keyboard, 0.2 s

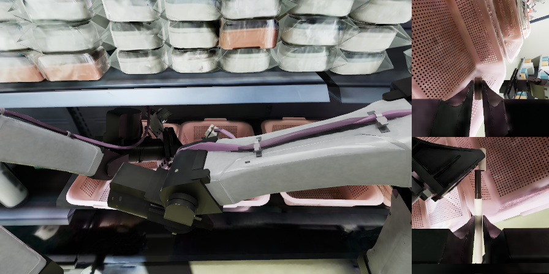R -56 400 285, 1 58 82, 84 44 -32, 10. L -37 415 382, 86 32 39, 47 -80 -37, 11. Camera 532, -1 65 76, 100 1 0

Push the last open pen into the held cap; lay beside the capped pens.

R> a2 f2 w1 x10 L> d1 x11
